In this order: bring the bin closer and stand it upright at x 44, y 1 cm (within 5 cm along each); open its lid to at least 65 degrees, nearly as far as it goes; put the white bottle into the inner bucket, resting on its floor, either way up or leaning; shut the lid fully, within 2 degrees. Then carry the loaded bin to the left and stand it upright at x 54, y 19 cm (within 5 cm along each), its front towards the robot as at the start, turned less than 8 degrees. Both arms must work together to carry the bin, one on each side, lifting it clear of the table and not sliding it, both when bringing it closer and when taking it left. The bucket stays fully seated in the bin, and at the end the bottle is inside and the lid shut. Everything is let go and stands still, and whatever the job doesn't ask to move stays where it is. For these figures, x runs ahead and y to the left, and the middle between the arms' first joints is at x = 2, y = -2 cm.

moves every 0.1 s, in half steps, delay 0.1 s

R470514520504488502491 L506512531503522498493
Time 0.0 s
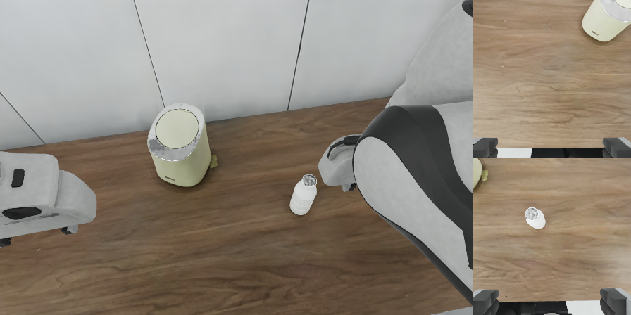C557 R552614311499600500599501517079e573546193 L429613291503600502598497518078e450546172

R441526542506474505491 L513522560505544494493
R410544563509464508490 L515534584506552491493
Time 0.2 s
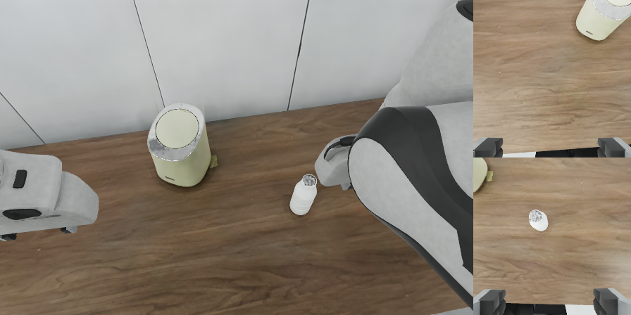C557 R549615313498600502597502524067e573545196 L430614294504600503600496506069e448545175

R404546572510460510492 L514532585507554490495
R398544574513458510482 L514526582508554491488
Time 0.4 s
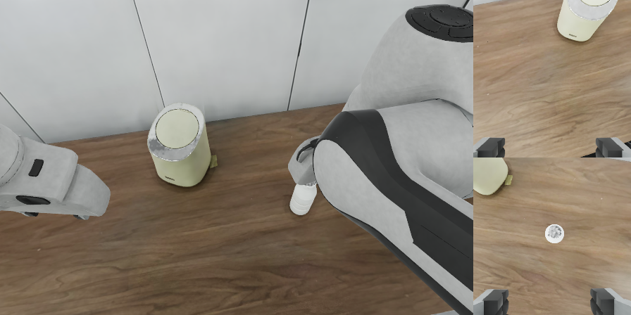C557 R536621322493600506591504541051e573541207 L432619305509600505598492481058e443540186

R398544571512458509495 L514526579508554491500
R400544573510458510482 L516530581508554491488
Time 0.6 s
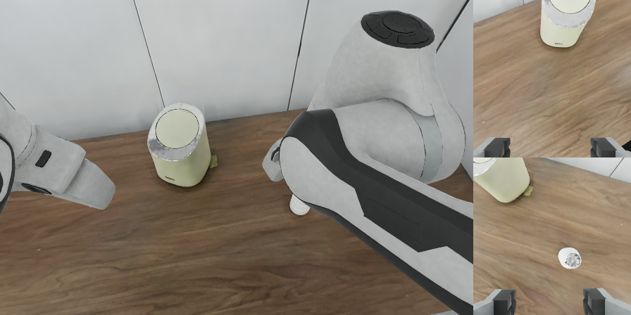C557 R525626329489599509583504556038e570538218 L434622313512599505591491460050e441539195

R398544574510458510495 L514530582507554490500
R399542576511458512481 L514528582506556491488
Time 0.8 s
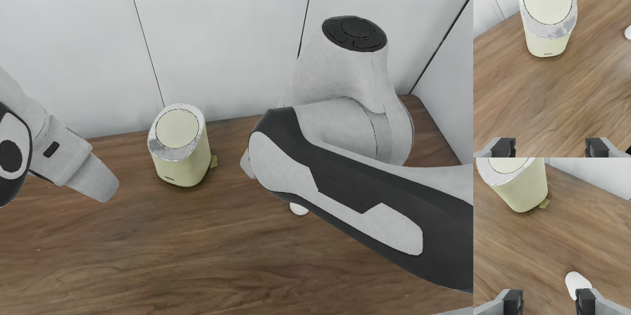C557 R517630335485598510575505566033e567538227 L435624319516599505584490446047e440538202

R400542573511458512495 L515528584507556492500
R401542572511460512483 L517528582508554491488
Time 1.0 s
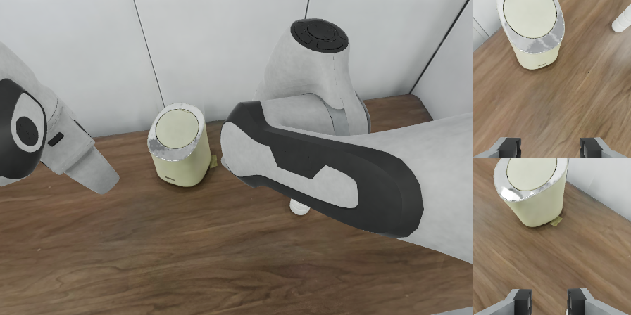C557 R503635344478597512560504580013e561539240 L437628330520598504566489426034e440538215

R400544573510460510500 L514528579507554490500
R411538564509464508485 L513528580507554490488
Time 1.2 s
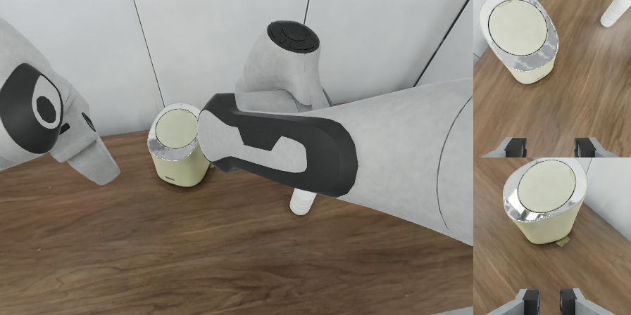C557 R496639349474596512550503586008e557540248 L439631336523597503553490416031e441539223

R425532556509468508500 L514530582506554491500
R463514530506484505500 L515528584507556492488
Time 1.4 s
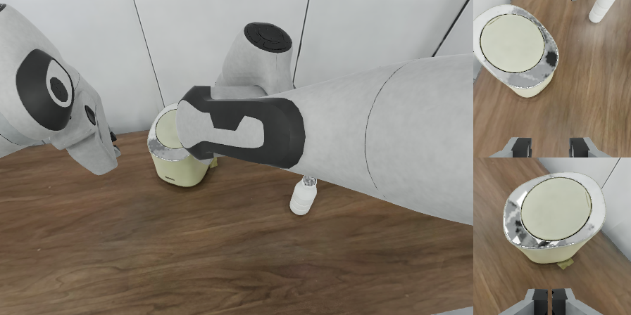C557 R485644357469594512536500593003e551544258 L440635346527596500529491405018e443542235

R489502508 L516528581507556492500
R505496496 L514526582507554490489
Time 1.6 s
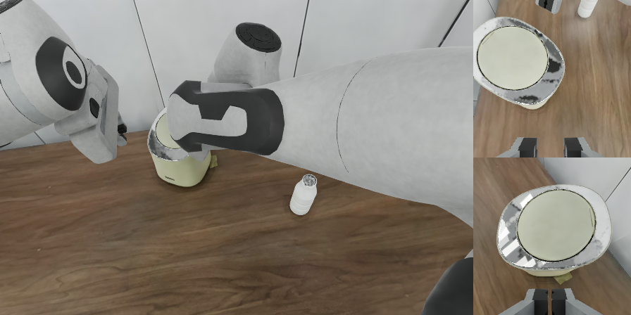C557 R483645358468594512535500594003e549545260 L442638354528596496508494401010e444547245

R503496498 L513528580507554490500
L514528579506552491490
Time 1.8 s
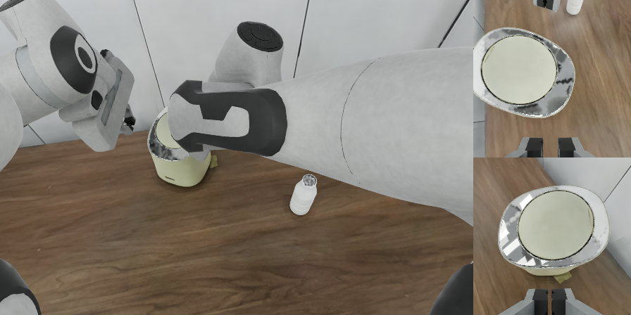C557 R483644358468594512535500594003e549545259 L443640360530595494492496400006e444550252

L516526575504550492500
L508512544502528496500
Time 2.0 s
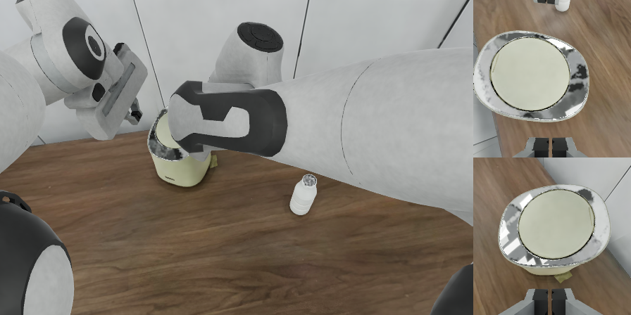C557 R483644358468594512535500594003e550545259 L446645369532594489471498404002e441557261

L496498521503512498500e448516514
L496496505
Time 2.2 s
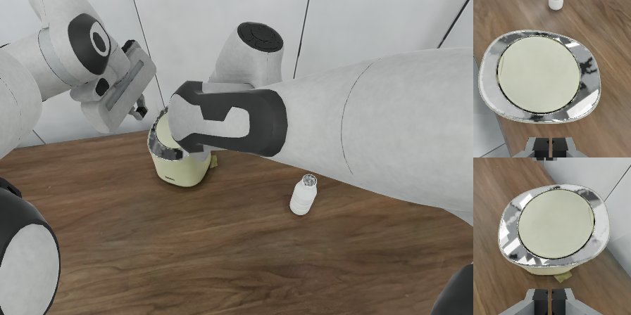C557 R483644358468594512535500594003e550545259 L445644372532594488466500406002e438560263

L509504498
L507502500
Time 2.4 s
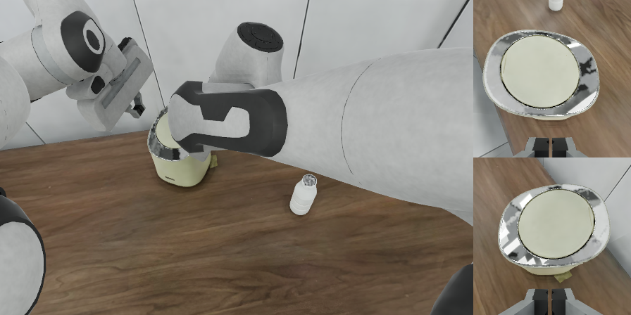C557 R483644358468594512535500594003e550545259 L446644372532594488466500406002e436560263

hold
hold
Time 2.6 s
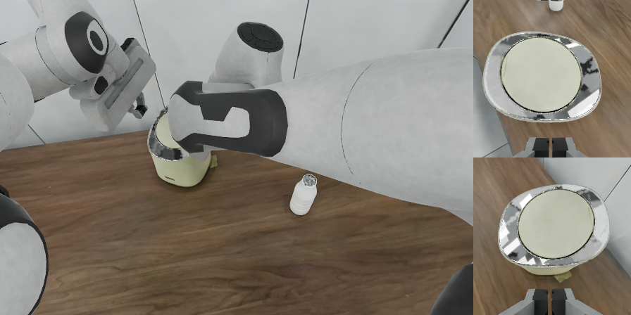C557 R483644358468594512535500594003e550545259 L445644372532594488466500406002e436560263

hold
hold
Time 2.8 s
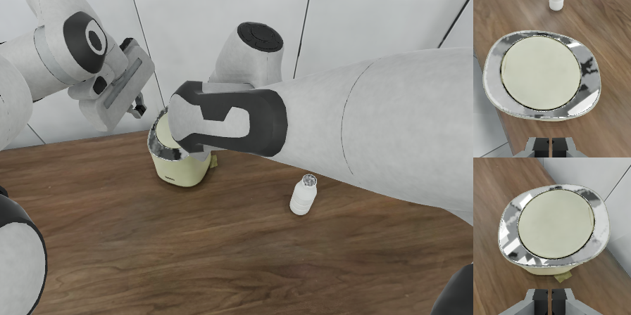C557 R483644358468594512535500594003e550545259 L446644372532594488466500406002e436560263

hold
hold
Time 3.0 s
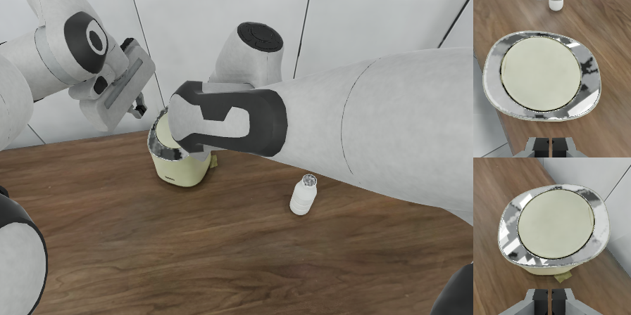C557 R483644358468594512535500594003e549545260 L446644372532594488466500406002e436560263

R493526500 L502526503
R486550501 L506550505500502500498
R485568504 L509568506
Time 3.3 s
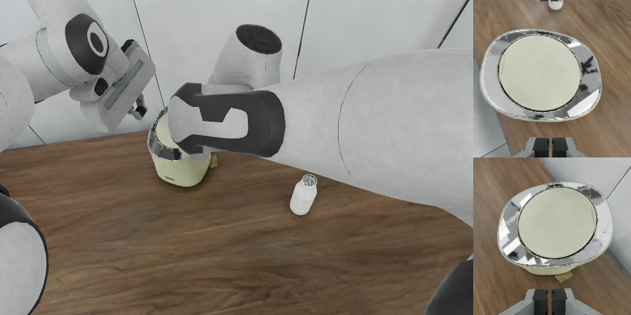C557 R483647358468594512535500594003e549546261 L446647372532594488466500406002e436561264

R491562504 L507564502
R494532505 L504534499e474510505
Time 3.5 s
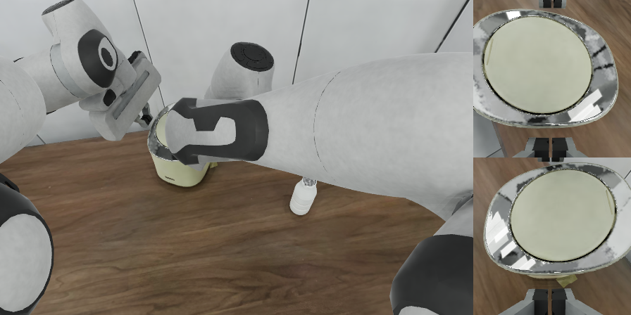C557 R481655358468594512535500594003e546548265 L447655372532594488465500406002e435563266

R492510503 L509512498e474504499
R490496503 L507498500
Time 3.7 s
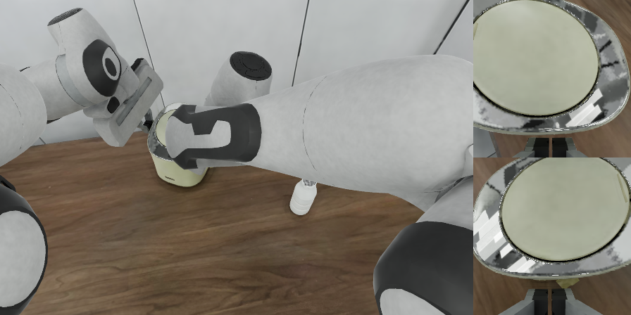C557 R480658359468594512535500594003e545550266 L448657372532594488465500406002e432564267

R491498502 L509500498
R492500503 L510502497
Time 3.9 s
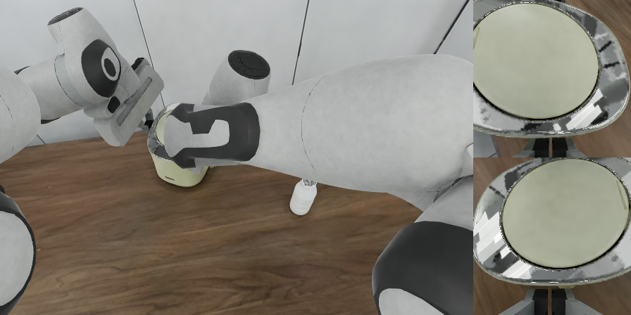C557 R480657359468594512535500594003e545550267 L448657372532594488465500406002e431564266

R492500503 L510500497e480502497
R492500503 L510500497e473504498
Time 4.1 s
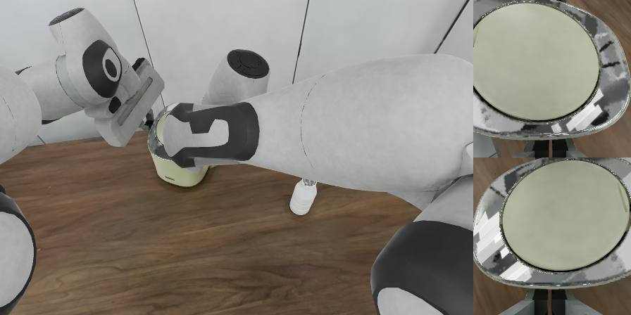C557 R480657359468594512535500594003e545550267 L448657372531594488465500406002e431564266

R491498502 L510498497
R491492502 L510492500
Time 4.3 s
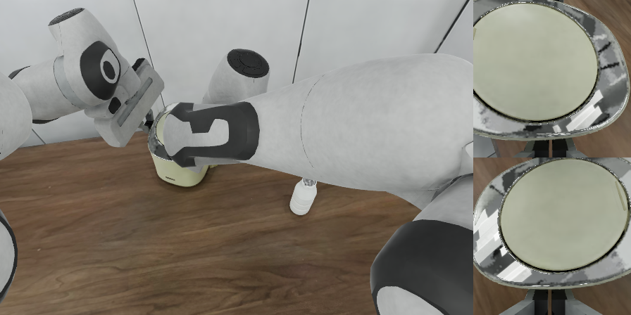C557 R480657359468594512535500594003e545550267 L448657371532594488465500406002e428564266

R493484500 L513484500
R493472500 L513472500e485498494
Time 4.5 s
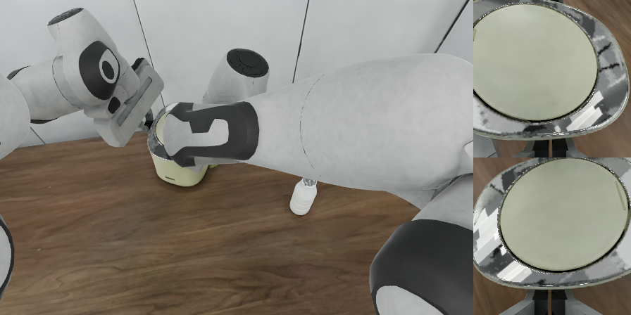C557 R480657359468594512535500594003e545550267 L448657371531594489465500406002e428564265

R492462499 L512466499e481498492
R492462499 L510468497
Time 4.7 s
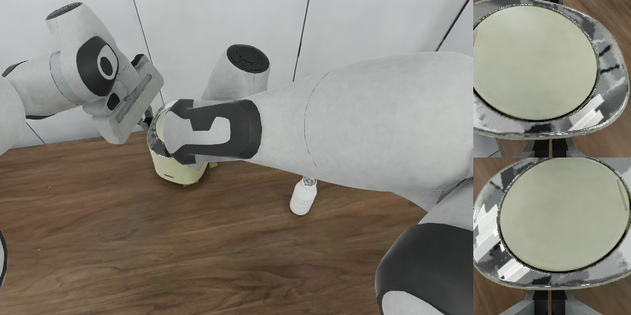C557 R480653360468594512535500594003e546549265 L448652372531594489465500406002e426563264

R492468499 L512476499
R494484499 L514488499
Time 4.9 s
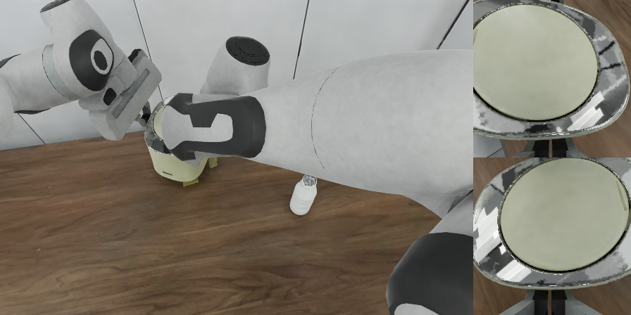C557 R480650359468594512535500594003e546548264 L448650371531594489465500406002e426563264

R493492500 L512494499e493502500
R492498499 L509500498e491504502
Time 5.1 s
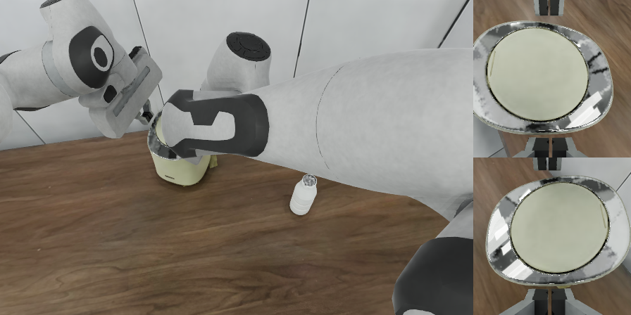C557 R479649359468594512535500594003e547548264 L449649371531594488465500406002e426562263

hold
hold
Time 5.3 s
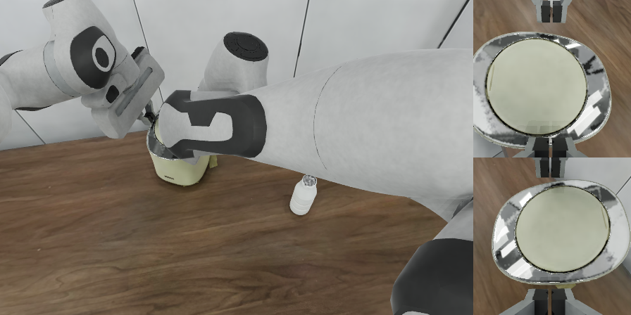C557 R479649359468594512535500594003e546548264 L449649371532594488465500406002e425563263

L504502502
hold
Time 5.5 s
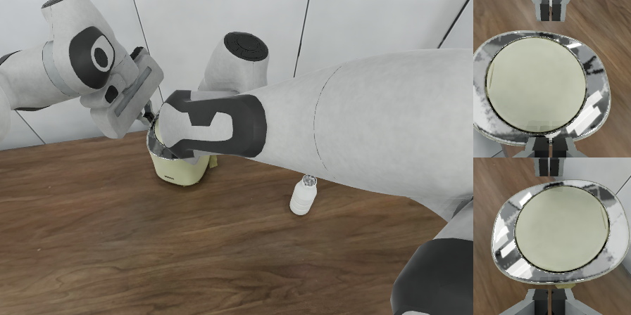C557 R479649359468594512535500594003e546548264 L449649371532594488465500406002e425563263

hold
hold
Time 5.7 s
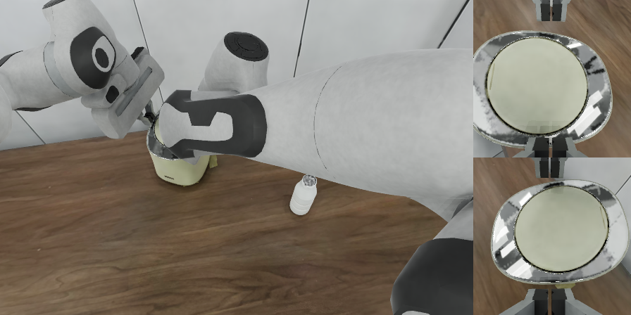C557 R479649359468594512535500594003e546548264 L449650371532594488465500406002e425563264

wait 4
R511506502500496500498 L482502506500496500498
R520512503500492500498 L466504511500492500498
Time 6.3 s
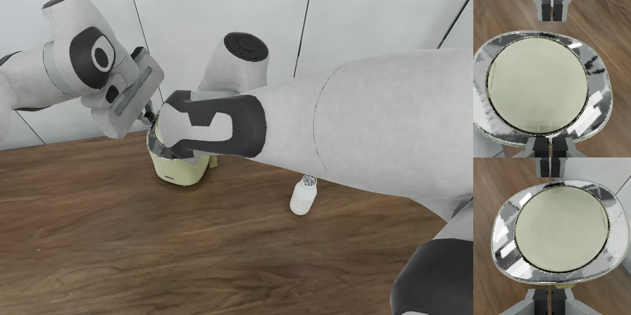C557 R479650359468594512533499594003e547548264 L449649372532594488466500406002e424563264

R515526504 L472520509
R501534502 L496536501
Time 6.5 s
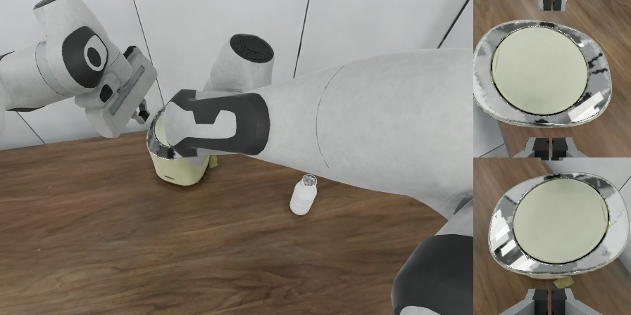C557 R482652360468594511532500595003e546548265 L444651373533594489469500405002e423564264

R490538500 L512544499e478520511
R494534502 L504542499e474520509
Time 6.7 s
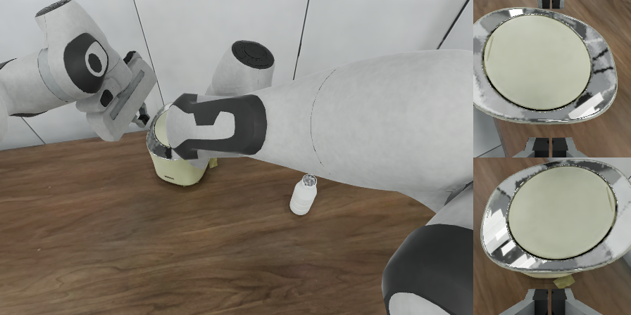C557 R481657360468594511531500595003e546550266 L446656372532594489468500405002e421566265

R495518504 L500522500
R492506503 L505510496
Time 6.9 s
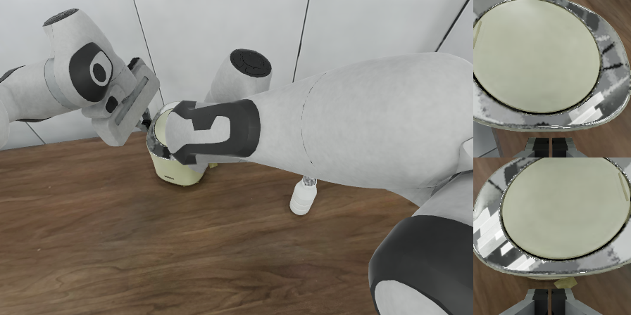C557 R481659360468594511531500595003e545551268 L445659372533594489469500405002e419567266

R490498503 L515498496
R491498502 L512498496
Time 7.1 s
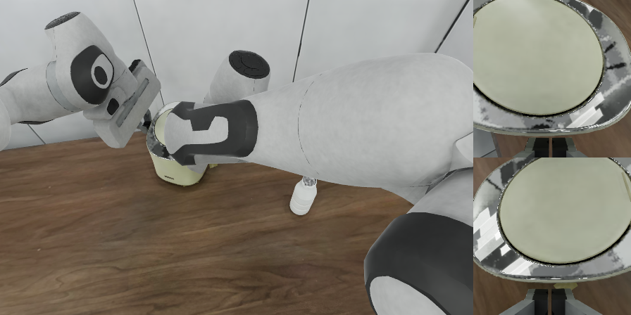C557 R480659360467594511531499595003e544551268 L447659372533594489468500405002e419567266

R493498500 L508502497e483506498
R490496500 L512502496e480508497
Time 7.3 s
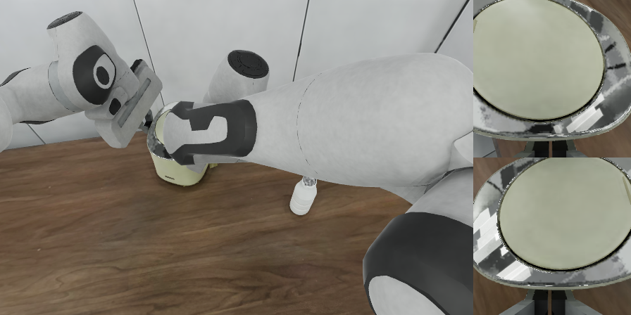C557 R479659360467594511531500595003e544551268 L447659372532594489468500405002e418568266

R487494500 L516502495
R484492499 L522502493
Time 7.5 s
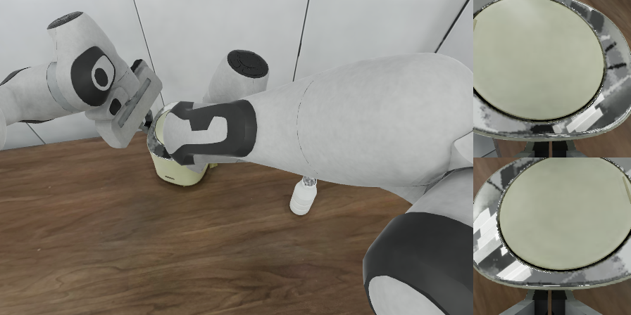C557 R479659360468594511531500595003e544551268 L447659372532594490469500405002e417568266

R487492500 L522502493
R486492501 L521500494
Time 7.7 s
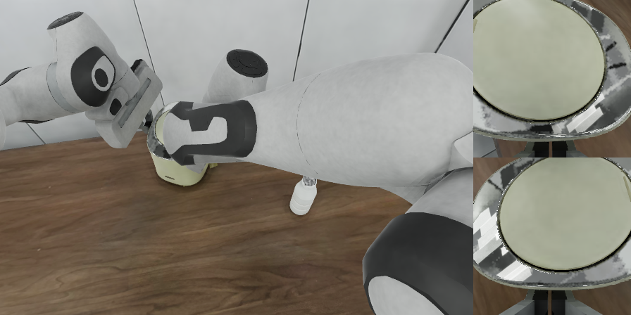C557 R480659360468594511531500595003e544551268 L448659372532594490469501405002e417568266

R484486499 L520494493e492502499
R484480499 L520488493e490502497
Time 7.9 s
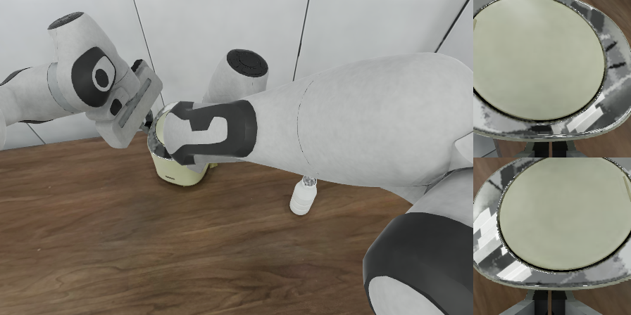C557 R480659360468594511531500595003e544551268 L448659372532594490469501405002e416568265

R483472500 L520482493
R483472500 L519482496
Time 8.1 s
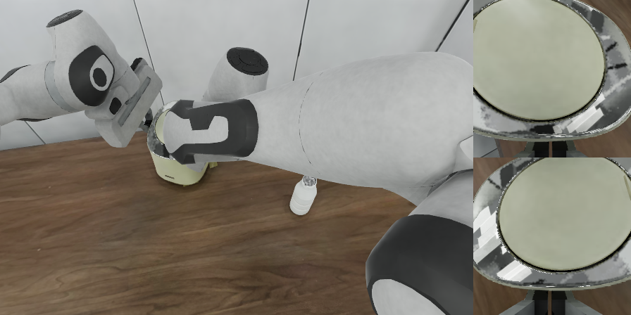C557 R479657360468594511531500595003e545550267 L447657372532594490469501405002e415568265

R486480501 L521488494
R486490501 L520494493
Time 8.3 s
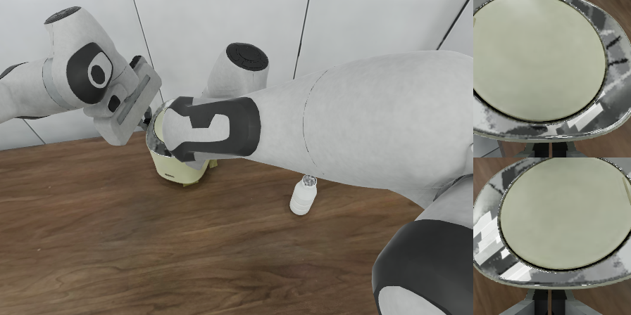C557 R479655360468594511531500595003e545550267 L448656372532594490469501405002e415568265

R486494501 L520500493
R484494502 L520500493
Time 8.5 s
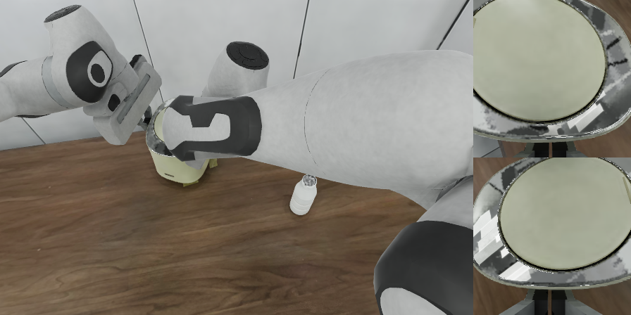C557 R480655360468594511531500595003e545550266 L448655372531594490469501405002e415568264

R484494502 L519500496
R484494502 L519500496
R484494502 L519498496
R484494502 L519498496
R484494502 L519500496
R484494502 L518500494
R484494502 L518500494
R484494502 L518500494
R484492502 L519500496
R488474491 L524480482
R493456478 L528460471
R506460448498502501498 L538466441
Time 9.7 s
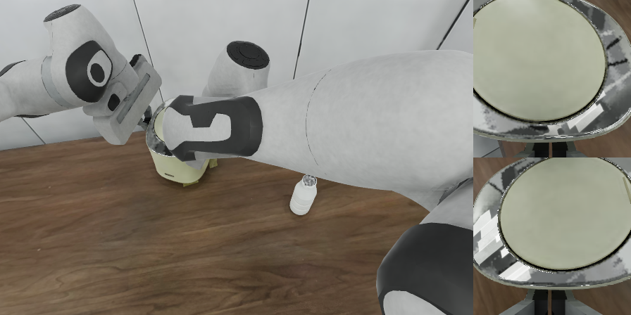C557 R480652358468594511531500595003e547548263 L448652370532594490469501405002e416565262

R513482428 L547488422496502498498
R517500420501502502498 L550508413
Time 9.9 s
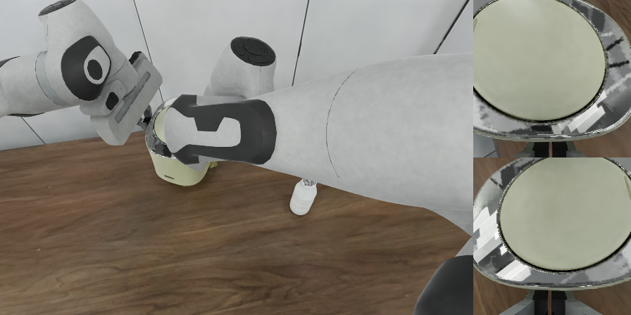C557 R483650351469595509532502595003e549545258 L451650363531594489468499405002e417560257

R514496425 L546504418500504497498e508458447
R514490425502502503498 L546498418e511458444
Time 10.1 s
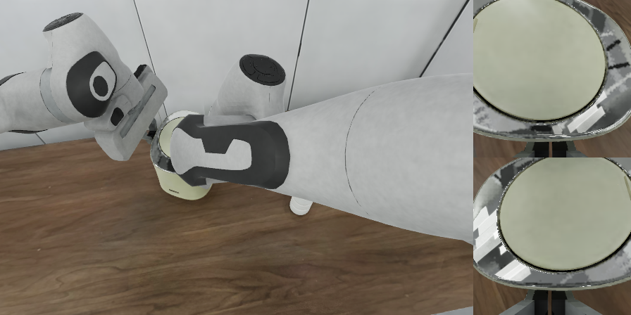C557 R486651345469594510533501595003e551543254 L454651357531594489468499405002e418557253

R516492425 L545500416
R516494425504502502498 L545504416
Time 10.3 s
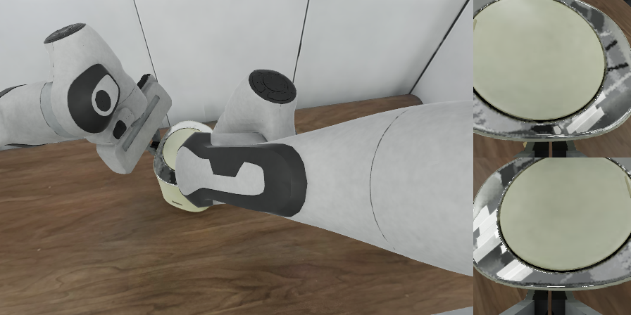C557 R489651335468594510533501594003e555540246 L458651347531594489467500406002e420552246

R518494424 L545500416499502498498
R516498428501502502498 L544506422
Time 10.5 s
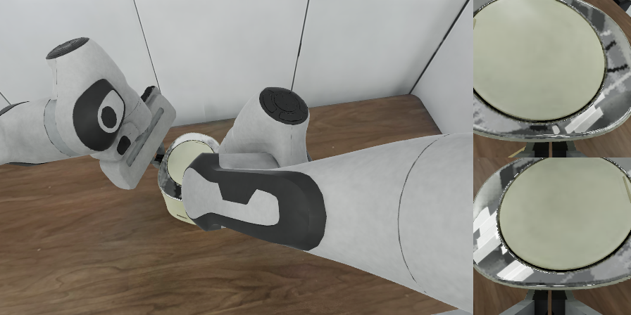C557 R492651329468594511534500594003e557539241 L460651341531594489466500406002e423548242

R512502433 L542512426500502497498e528474454
R503516460 L531526452e491494482
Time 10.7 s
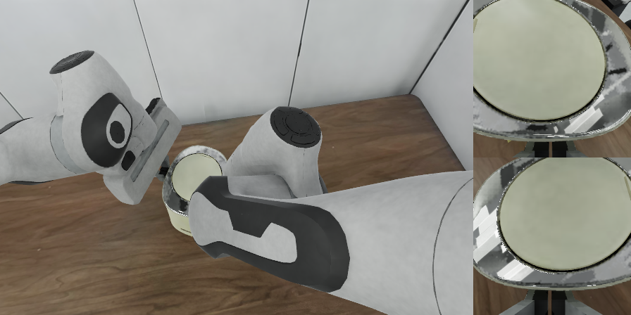C557 R496652319469594511535501594003e560538235 L464652332531594489466500406002e427545237

R492526483 L520536473
R487522500 L515530494
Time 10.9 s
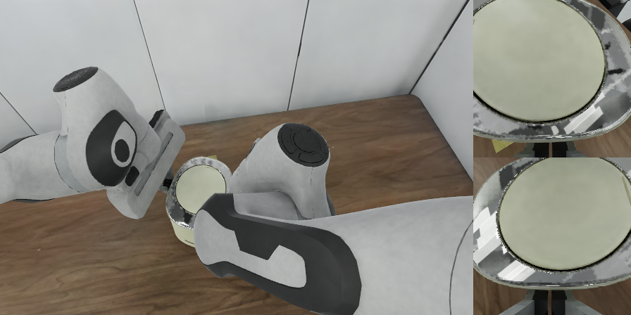C557 R496655316469594511535501594003e560538234 L465655329532594489466501406002e426545236

R488512504 L516518495
R485502504 L515512496e473512510
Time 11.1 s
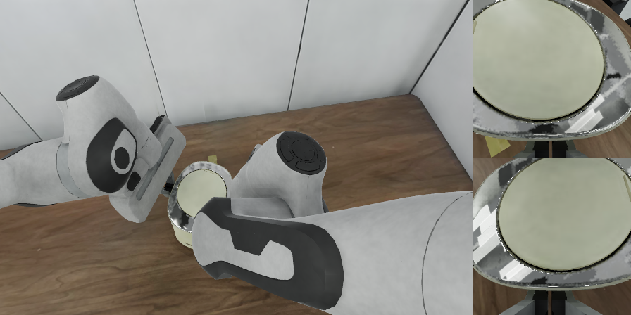C557 R497657317469594511535501594003e559538236 L465657329532594489466501406002e424546237

R485504504 L514514495e465516514
R485502504 L514512495
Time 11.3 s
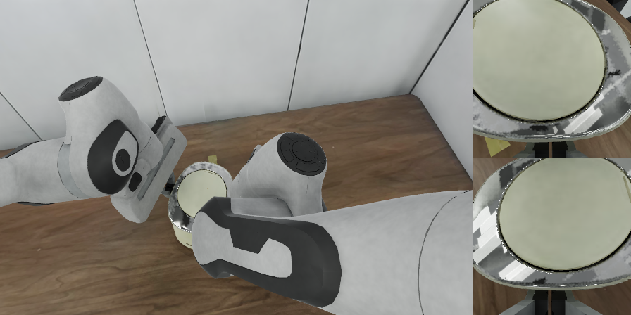C557 R497658316469594511535501594003e559538237 L465658329531594489466501406002e422546238

R485496504 L512504493
R492496503 L506500495
